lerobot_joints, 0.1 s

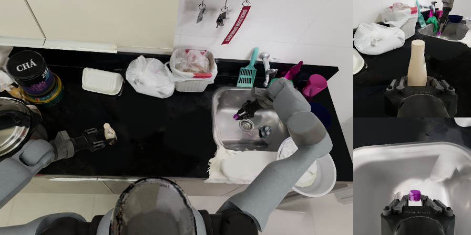R joints -140 -45 53 54 62 14 -62, 534 -452 205, 4 34 -94, 99 -17 -2, 28. L joints 130 -6 -67 -121 -60 8 26, 401 171 309, 45 -74 -50, -85 -52 0, 44. Camera -7 3 1296, 44 -11 -89, -6 -99 10
{"right_j1.pos": -139.8, "right_j2.pos": -44.9, "right_j3.pos": 53.2, "right_j4.pos": 53.8, "right_j5.pos": 62.1, "right_j6.pos": 14.2, "right_j7.pos": -61.8, "right_grip.pos": 28, "left_j1.pos": 130.0, "left_j2.pos": -6.4, "left_j3.pos": -67.0, "left_j4.pos": -120.8, "left_j5.pos": -60.0, "left_j6.pos": 8.1, "left_j7.pos": 26.2, "left_grip.pos": 43}

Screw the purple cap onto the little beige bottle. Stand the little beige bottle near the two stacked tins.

{"right_j1.pos": -136.8, "right_j2.pos": -43.2, "right_j3.pos": 54.3, "right_j4.pos": 54.2, "right_j5.pos": 63.9, "right_j6.pos": 16.3, "right_j7.pos": -67.0, "right_grip.pos": 0, "left_j1.pos": 130.1, "left_j2.pos": 1.1, "left_j3.pos": -65.7, "left_j4.pos": -118.4, "left_j5.pos": -62.6, "left_j6.pos": 4.4, "left_j7.pos": 26.3, "left_grip.pos": 0}
